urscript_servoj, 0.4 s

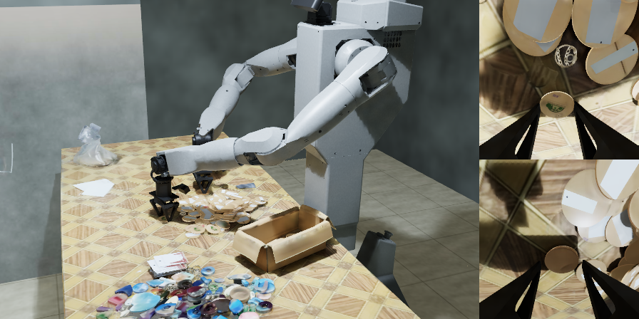R joints -49 -60 85 102 46 32 60, 452 -276 22, 0 -1 -100, 12 99 0, 65. L joints 55 4 -77 -46 -40 -24 72, 654 -91 12, 0 0 -100, -36 93 0, 53. Camera 1023 1691 894, -33 -88 -34, -94 35 0
servoj([-0.8471, -1.0515, 1.4799, 1.7854, 0.8012, 0.5563, 1.0452]) # right
rq_move(72) # right
servoj([0.9676, 0.0673, -1.3422, -0.8090, -0.7062, -0.4210, 1.2505]) # left
rq_move(106) # left

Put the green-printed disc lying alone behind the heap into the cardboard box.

servoj([-0.8718, -1.0771, 1.4691, 1.8378, 0.7525, 0.5591, 1.0929]) # right
rq_move(69) # right
servoj([0.9712, 0.1399, -1.3260, -0.9482, -0.6708, -0.3844, 1.3132]) # left
rq_move(131) # left
